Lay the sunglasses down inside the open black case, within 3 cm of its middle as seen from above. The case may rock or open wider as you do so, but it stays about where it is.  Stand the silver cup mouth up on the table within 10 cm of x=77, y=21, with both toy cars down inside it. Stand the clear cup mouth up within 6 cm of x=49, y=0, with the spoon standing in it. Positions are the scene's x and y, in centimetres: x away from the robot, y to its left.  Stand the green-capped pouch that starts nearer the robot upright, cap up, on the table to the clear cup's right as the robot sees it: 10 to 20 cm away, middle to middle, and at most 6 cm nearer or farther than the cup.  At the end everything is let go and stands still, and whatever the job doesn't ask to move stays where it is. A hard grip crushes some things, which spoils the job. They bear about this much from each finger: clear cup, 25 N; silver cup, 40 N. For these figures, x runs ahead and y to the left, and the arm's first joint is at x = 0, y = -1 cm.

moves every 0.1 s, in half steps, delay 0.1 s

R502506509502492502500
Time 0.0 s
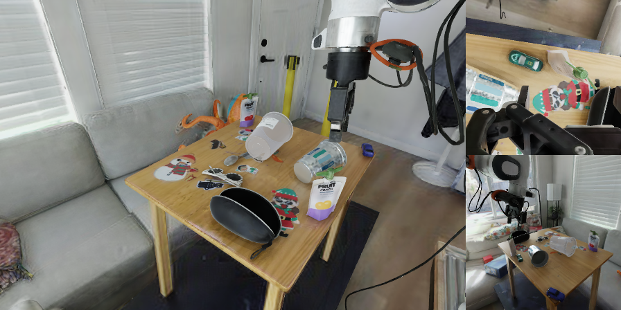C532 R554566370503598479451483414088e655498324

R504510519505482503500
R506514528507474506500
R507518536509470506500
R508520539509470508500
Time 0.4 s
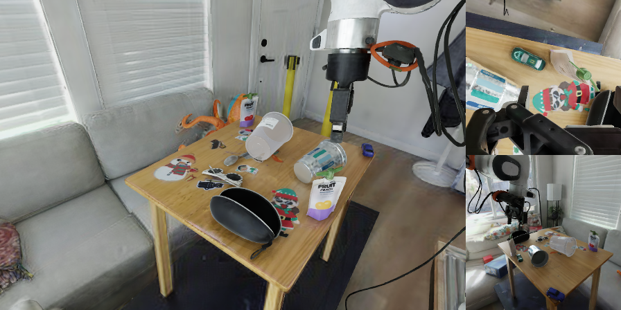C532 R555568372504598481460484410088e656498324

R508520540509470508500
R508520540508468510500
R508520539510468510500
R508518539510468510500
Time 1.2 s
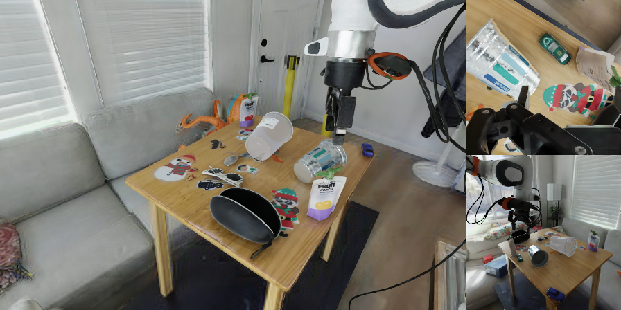C532 R557573382501599487489488401088e656498325

R511516533508466512500
R511514533508466512500
R512514531508466512500
R510512531508468512500
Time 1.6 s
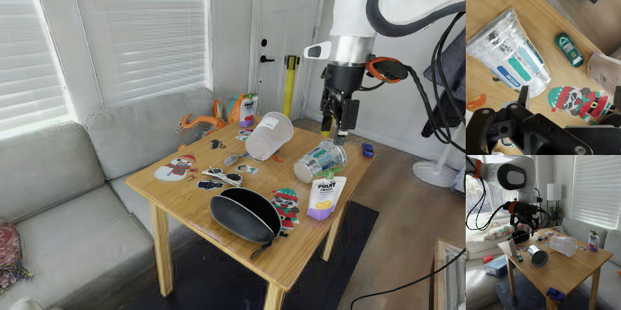C532 R557576387498599489504489401088e656498325

R510512529508468512500
R512512529507468514500
R512514529507468514500
R512514529505468513500
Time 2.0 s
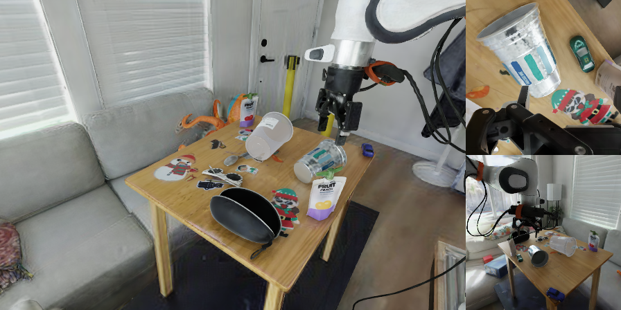C532 R558578392495599491519492402088e657498326

R512512529505466513500
R510512529505466513500
R508512528505468515500
R507512526503468515500
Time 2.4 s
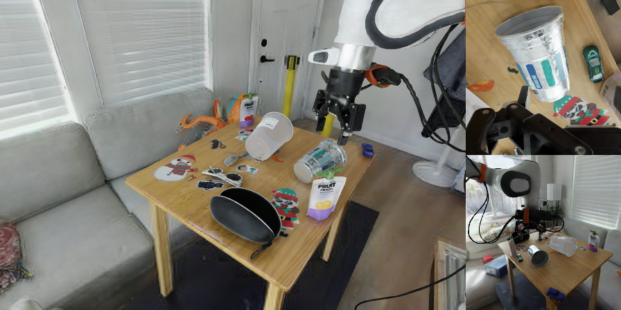C532 R560581397492599491534495406088e658498327

R505512526501468515500
R503512525501468515500
R501514527499468516500
R497514524499470514500
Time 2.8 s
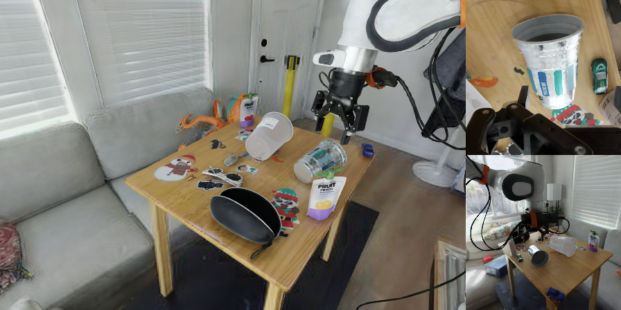C532 R562583401489599490548497413088e658498328

R496514522499474514500
R491510514500482510500
R490504508500490508500
R489502504501494506500
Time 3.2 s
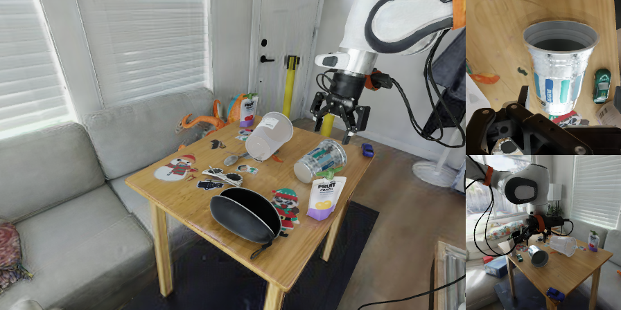C532 R563585404487598489557498418088e658498329

R489498502499496506500
R489498502499496506500
R489498502499498506500
R491498502
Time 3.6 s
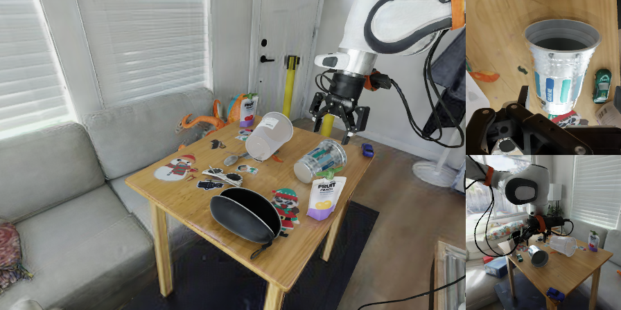C532 R562585403485598488558499418088e658498329

R494500501
hold
hold
hold
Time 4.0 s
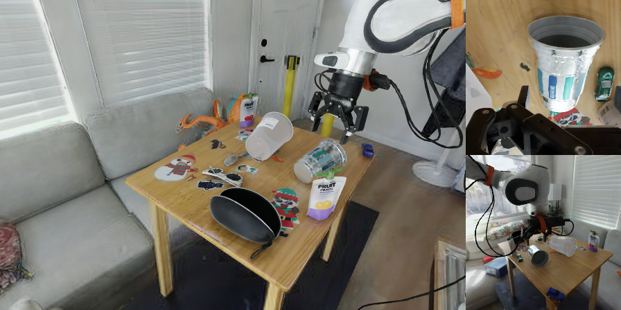C532 R561584404484598488558500419088e658498330

hold
R499528496
R495556493500498500500
R492580488
R491590486500496500500
R490586488
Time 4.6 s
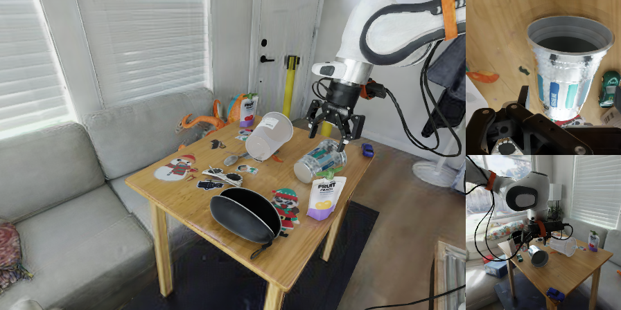C532 R560593403484598488559500419088e656498331

R492578488
R494558491
R495542493
R497528495
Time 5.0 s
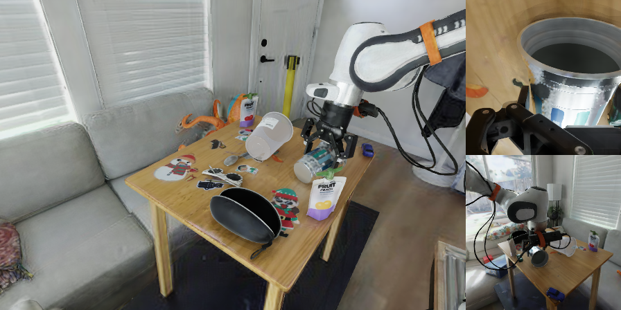C532 R559604401484598488559500419088e652498333

R497520495
R499512496
R501508496
R500504498
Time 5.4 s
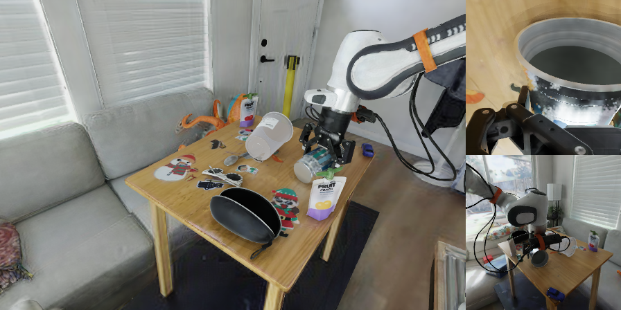C532 R558606401484598488559500419088e651498333

hold
hold
hold
R500502498500500500472
R500502498500500500472
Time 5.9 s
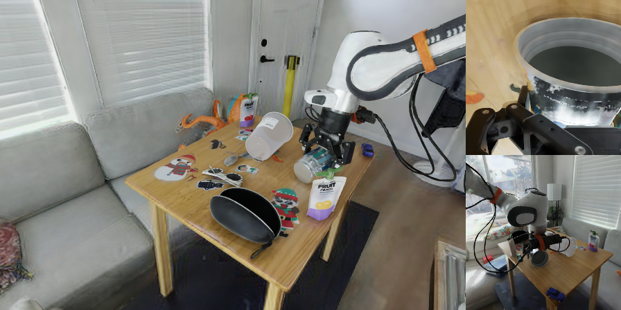C532 R558606401484598488559500420085e651498333

R500502498500500500475
R500502498500500500480
R500502498500500500480
R500502498500500500480
R498484498
R498466498500498498490
R485452495506494493490
R471438492511490486490
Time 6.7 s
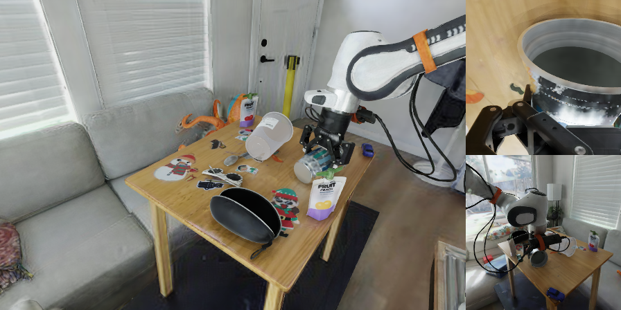C532 R557606401484598488560501420080e651498333

R461432490515488479490
R457434489517488475490
R454438495518490471490
R455444501520490472490
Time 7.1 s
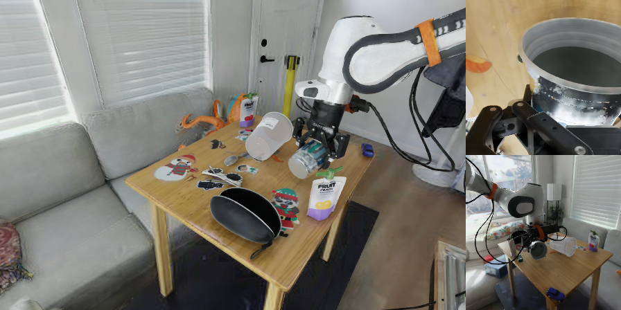C532 R551597397491599495567502426080e649498332

R452448504521490470490
R452450506521490470490
R449450508523492470490
R449448510525492470490
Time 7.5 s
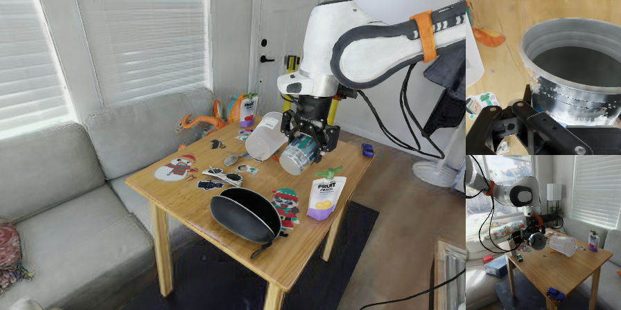C532 R544592396502600504573502432080e644499333

R447446509524492472490
R447446509526492473490
R445450509526492475490
R443456509528494475490
